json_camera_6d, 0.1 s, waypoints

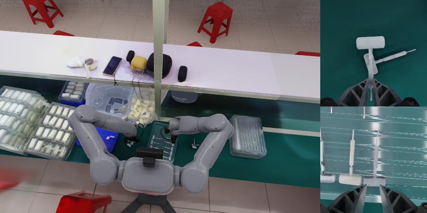R 102 242 1333, -2 48 88, 17 -86 48, 15. L -203 250 1324, -2 48 87, -78 -55 29, 4. Camera 1334, 1 -48 -88
{"right": {"position": [0.102, 0.242, 1.333], "rotation": [-0.985, -0.158, 0.067, 0.171, -0.862, 0.477], "gripper": 0.015}, "left": {"position": [-0.203, 0.250, 1.324], "rotation": [-0.622, 0.678, -0.392, -0.782, -0.554, 0.285], "gripper": 0.004}}

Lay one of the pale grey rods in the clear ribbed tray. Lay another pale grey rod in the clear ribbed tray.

{"right": {"position": [0.183, 0.249, 1.312], "rotation": [-0.997, -0.071, 0.018, 0.071, -0.874, 0.481], "gripper": 0.016}, "left": {"position": [-0.112, 0.264, 1.295], "rotation": [-0.880, 0.382, -0.282, -0.470, -0.781, 0.412], "gripper": 0.000}}
